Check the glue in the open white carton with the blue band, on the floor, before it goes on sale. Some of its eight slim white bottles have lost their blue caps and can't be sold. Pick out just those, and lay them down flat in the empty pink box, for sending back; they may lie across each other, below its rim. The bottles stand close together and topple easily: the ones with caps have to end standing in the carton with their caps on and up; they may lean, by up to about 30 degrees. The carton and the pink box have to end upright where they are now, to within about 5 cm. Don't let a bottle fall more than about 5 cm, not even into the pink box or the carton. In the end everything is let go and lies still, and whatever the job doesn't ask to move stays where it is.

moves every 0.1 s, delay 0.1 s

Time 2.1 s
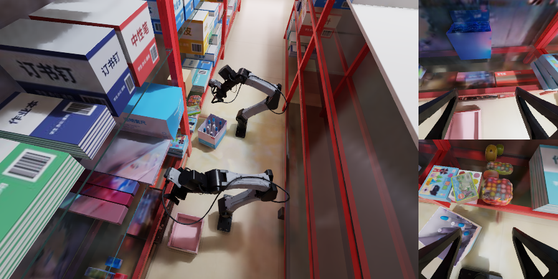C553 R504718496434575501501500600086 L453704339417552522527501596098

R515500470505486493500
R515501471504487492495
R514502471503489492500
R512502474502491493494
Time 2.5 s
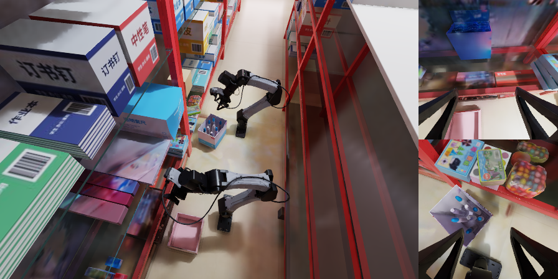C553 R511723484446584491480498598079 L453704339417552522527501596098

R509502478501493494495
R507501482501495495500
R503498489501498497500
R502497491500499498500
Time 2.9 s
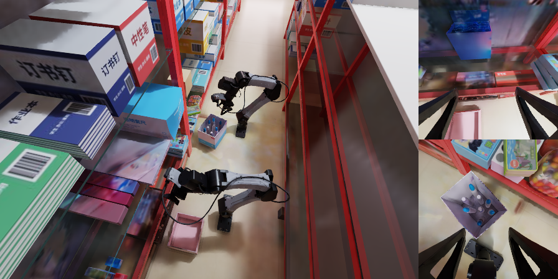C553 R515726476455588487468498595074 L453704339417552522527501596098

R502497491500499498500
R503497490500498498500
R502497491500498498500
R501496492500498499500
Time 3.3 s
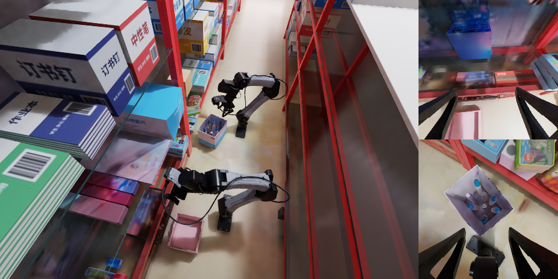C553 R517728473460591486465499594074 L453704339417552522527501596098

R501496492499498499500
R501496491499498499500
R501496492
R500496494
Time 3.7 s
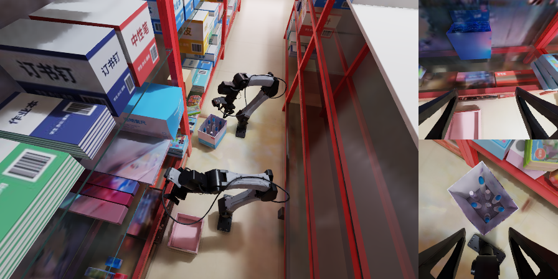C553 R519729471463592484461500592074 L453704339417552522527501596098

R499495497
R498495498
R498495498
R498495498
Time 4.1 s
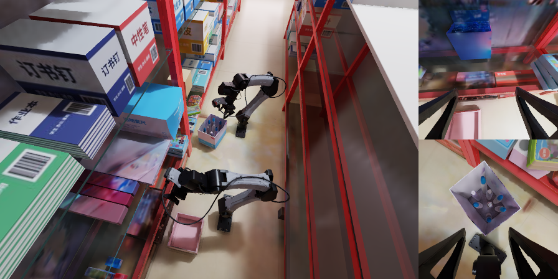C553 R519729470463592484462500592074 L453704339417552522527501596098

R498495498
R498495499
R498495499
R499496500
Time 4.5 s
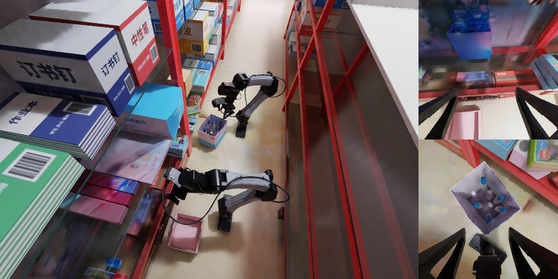C553 R518728470463591484462500593074 L453704339417552522527501596098

R500498500
hold
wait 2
R496503495503494497490
R491507490505489494490
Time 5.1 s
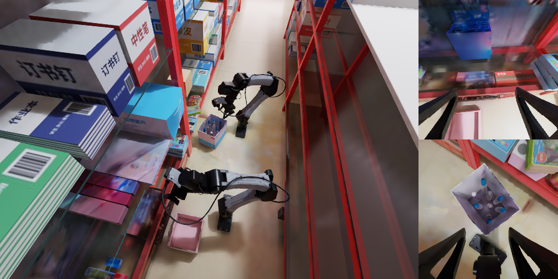C553 R518727470463591484462500592072 L453704339417552522527501596098

R487512485507483492487
R486514482508479491492
R485512480508476492488
R485511479507475493492
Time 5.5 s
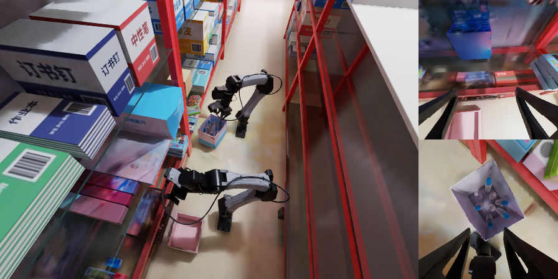C553 R514731466475596488450497586055 L453704339417552522527501596098

R485512480507475493488
R485511480507475492492
R486510480506476493488
R489509483505478493491
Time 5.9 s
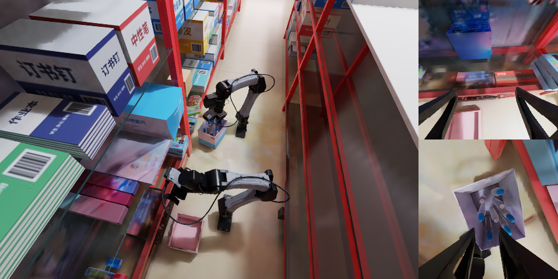C553 R508736459488599493431496572040 L453704339417552522527501596098

R492508487504481494500
R495504491502487496500
R497504493502489497492
R497503493502490497492
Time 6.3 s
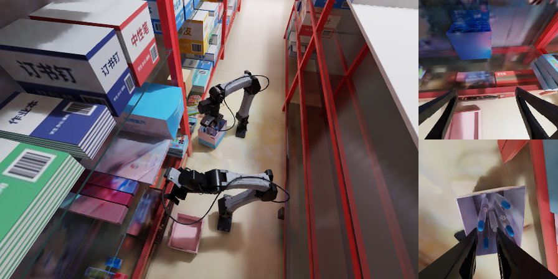C553 R505739455495600497421498561031 L453704339417552522527501596098

R496504493502490497500
R496505493502490497500
R497505493502490497500
R497505493502490496500
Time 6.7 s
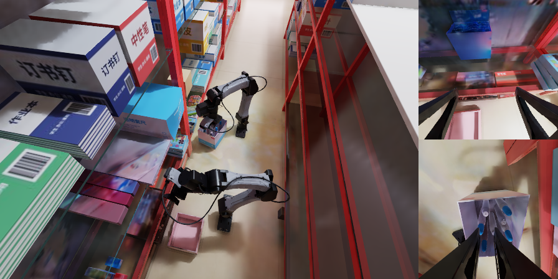C553 R503740453498600499416499555026 L453704339417552522527501596098

R498504496502492497500
R499502498501494498500
R501500499500496499500
R501500499500496500500
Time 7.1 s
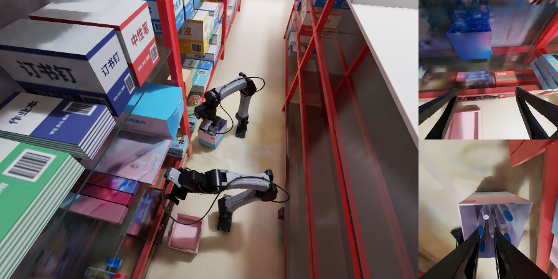C553 R502741452501600501414500550026 L453704339417552522527501596098

R501501499500497500500
hold
hold
hold
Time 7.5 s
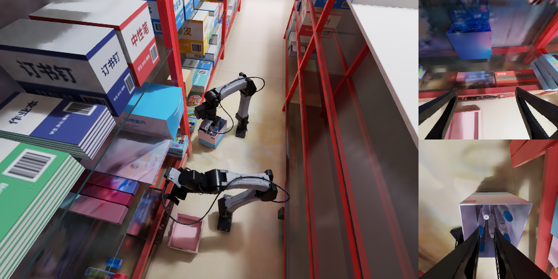C553 R502741452501600501413500548026 L453704339417552522527501596098

R502514501
R504526501
R506534503
R507532504
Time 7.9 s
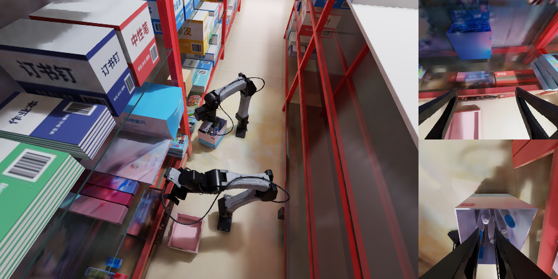C553 R502746451501600501412500548026 L453704339417552522527501596098

R505523503
R505516503
R504509502
R504507502
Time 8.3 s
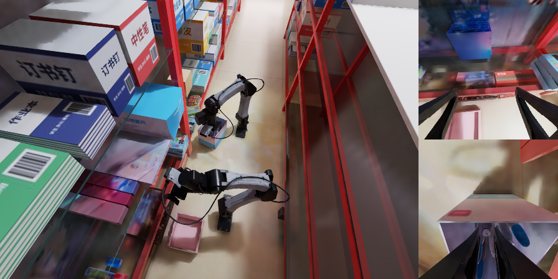C553 R503753452502600501412501547026 L453704339417552522527501596098

R503504502
R503503502
R503503502500500499495
R503503502500500500495
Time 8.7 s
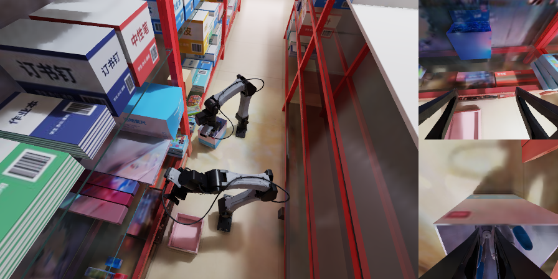C553 R503754452502600501412501547025 L453704339417552522527501596098

R503502502500501500490
R503502502500501500490
R501500501499501500491
R501500501500501500495
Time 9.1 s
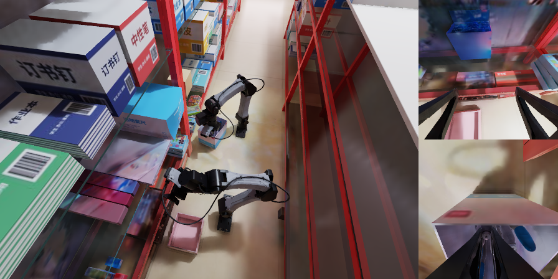C553 R504754452502600501412501547018 L453704339417552522527501596098

R500500500500501500495
R500488500498501504495 L506501512500503499500
R500476500495501507505 L512503523500507498500
R502463502493500511500 L516505530500509496500
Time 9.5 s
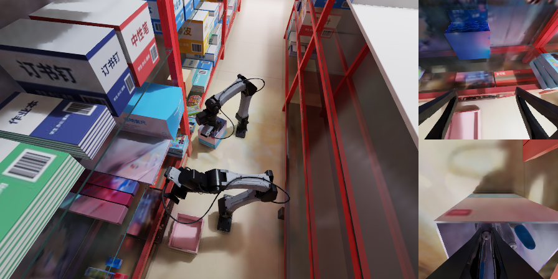C553 R504753452500600500412500547018 L454704341418553524530502596098

R505457503492500512500 L517505530500508496500
R503464502494501509500 L512502521500504498500
R502462502494501510500 L512501520500503498500
R503459502493501511500 L514503521500504497500
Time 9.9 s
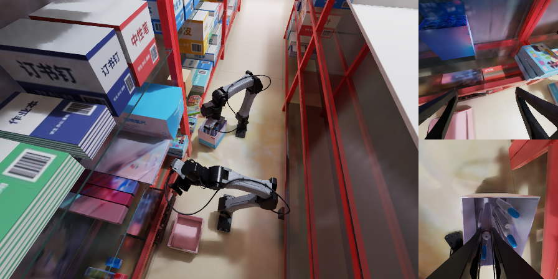C553 R506741454488599493412493547018 L459706353424556534542501591098

R503462502494500510500 L512502518500503497500
R502457501494500509500 L513501516500503498500
R501456501495500507500 L515500518500503498500
R500457500495501507500 L515499518500504498500
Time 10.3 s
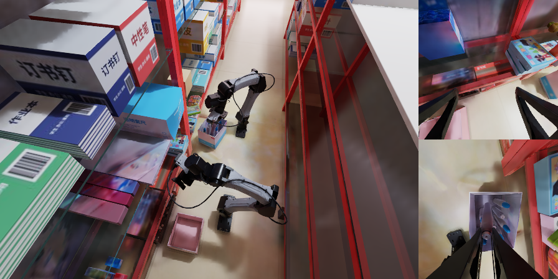C553 R509731455481597488413489548018 L464708360430559539549500587098

R499454497495500506500 L515498516500503498500
R500453495495500503500 L516497515500504499500
R498454492495499501500 L516495515501504499500
R500472477490497496500 L521494518501505499500
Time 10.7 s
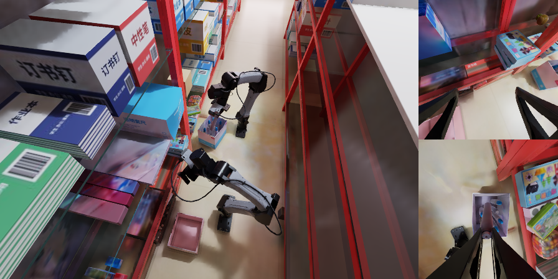C553 R510717456476596485414486548018 L470710367435562544556500583098

R503488464485495493500 L525494521500506499500
R508499456482494489500 L529493521500507499500
R509501452479494488500 L528491519501506499500
R511503451479494486500 L529491517501506499500
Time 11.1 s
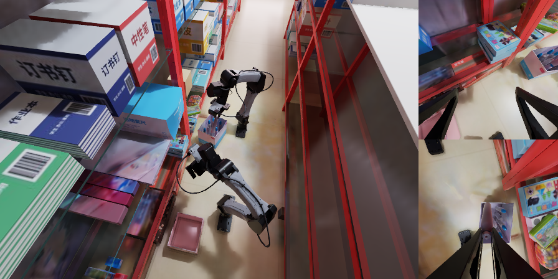C553 R510713447481594473411495545018 L481712375445567550567500574098

R514507451479493484500 L530492516501506499500
R515509450479493483500 L530494514500506499500
R516508451479493483500 L530495512500506498500
R517507452480492483500 L531495510500506498500
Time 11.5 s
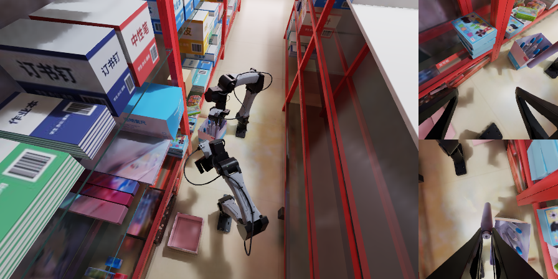C553 R512715434493588453408512538018 L493713381455570555577500563098

R518506453480492482500 L532496509500506499500
R518506453480492482500 L533496507500506499495
R518505453480492481500 L532497505500505499495
R519505454481492481500 L532498502500505499490
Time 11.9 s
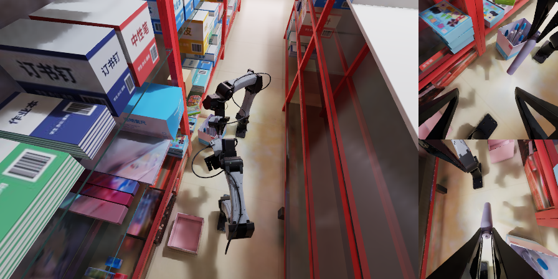C553 R515718419506577436408528526018 L507716384465574557586501551095

R519505455481492480500 L532499501500506498490
R520506457482491480500 L532500500501506498490
R520505459482491479500 L532501499500506498490
R517503473488493482500 L519499499501502499490
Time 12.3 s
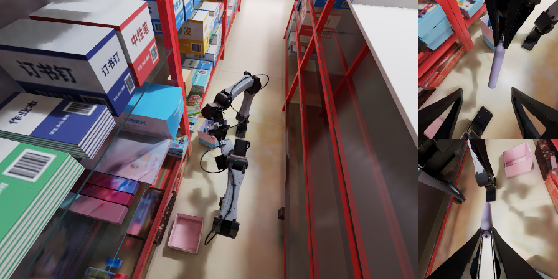C553 R517720405518560422410541511018 L520719383475578558593502538080

R515502487495495485500 L511505505501500499490
R510499494498497490500 L507510509502499499490
R507498495498498493500 L508515510500501500490
R505499495498498494500 L503517509499501501490
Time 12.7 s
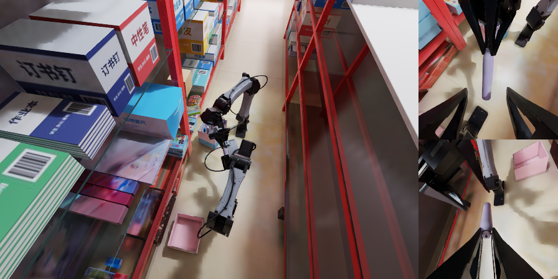C553 R520721401526554420414550506018 L525721384479578559594500534065

R505500496499498495500 L500514509500500501490
R504500497499498496500 L498512507500500501490
R502500498 L497510506499500501491
L497509506499500500494
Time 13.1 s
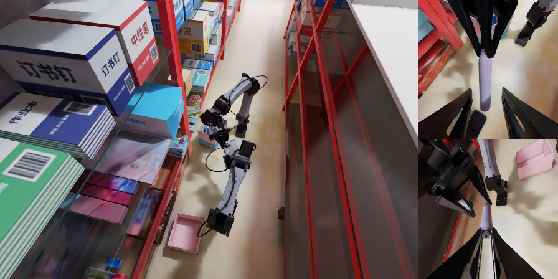C553 R521721400529551419416554504018 L526725387479578559594500534048

L497509506
L497510506
L498510505
L499507503
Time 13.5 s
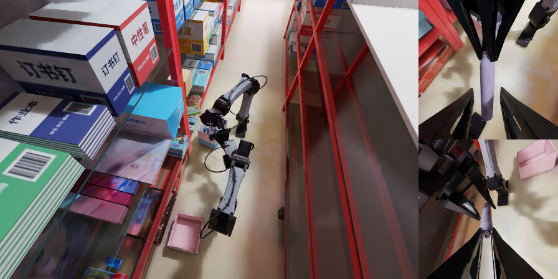C553 R522721400530551419417555503018 L525727389479578559594500534046

L500505502
L500503502
L499502502
L499502502
L499502502
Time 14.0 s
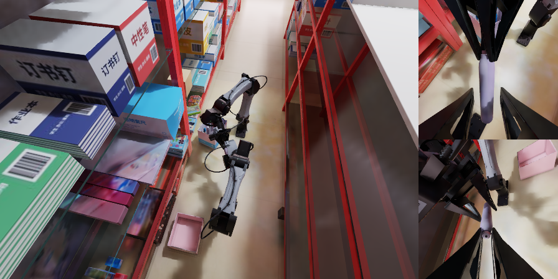C553 R522721400530551419417555503018 L525728389479578559594500534046

L500502501
hold
hold
hold
